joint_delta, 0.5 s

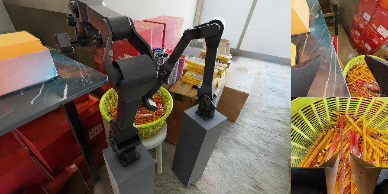R joints 31 97 32 5 -21 -41, 244 21 -8, 21 55 -81, 97 -24 8, 20. L joints -1 69 73 -44 -1 0, 350 195 294, 76 0 -65, -1 -100 -2, 86. Camera -289 312 499, 68 -43 -59, -53 -85 0

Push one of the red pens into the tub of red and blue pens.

R503525494531502504501 L500500500500500500501
